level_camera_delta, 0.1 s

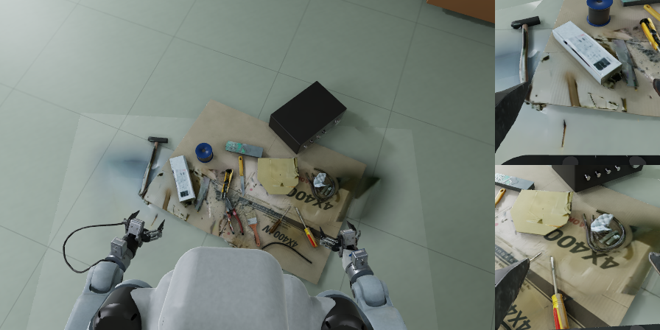R 332 1243 230, -16 59 80, 98 -2 21, 101. L -341 1249 262, 25 58 77, 95 2 -33, 101. Camera 1461, 1 94 35, 100 -1 0

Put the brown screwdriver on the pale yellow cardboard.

R496504500498502500500
